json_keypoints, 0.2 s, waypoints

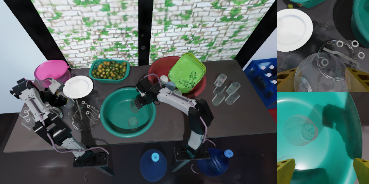R 310 -43 153, 35 19 -92, 47 -88 0, 83. L 308 442 266, 46 -39 -80, -63 -78 2, 61. Camera -197 4 995, 57 -1 -82, -6 -100 -3
{"right": {"points": [268.4, -65.5, 263.3, 285.9, 2.5, 153.0, 334.3, -88.9, 152.9]}, "left": {"points": [252.3, 488.6, 361.3, 282.0, 410.4, 266.3, 333.1, 473.6, 265.0]}}

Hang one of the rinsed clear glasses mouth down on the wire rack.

{"right": {"points": [272.7, -38.2, 265.0, 292.7, 32.6, 156.9, 342.1, -58.5, 156.1]}, "left": {"points": [252.0, 489.3, 365.0, 295.9, 426.2, 270.6, 321.6, 457.8, 270.3]}}
